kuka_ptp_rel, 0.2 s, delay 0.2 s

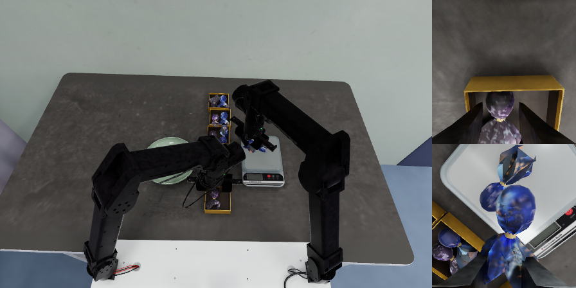R joints 29 118 109 -80 1 73, 360 -120 115, -2 -1 -100, -71 -71 2, 22. L joints -53 115 87 -59 -3 -52, 233 -5 42, 1 0 -100, -4 -100 0, 33. Camera -105 -11 827, 55 0 -83, 1 -100 0

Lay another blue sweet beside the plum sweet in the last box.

R: PTP_REL {A1 0.83, A2 -0.93, A3 -1.73, A4 0.86, A5 0.12, A6 -1.35}
R: GRIP(1.9)
L: PTP_REL {A1 0.96, A2 -2.68, A3 -1.67, A4 -0.66, A5 -0.59, A6 1.01}
L: GRIP(32.0)
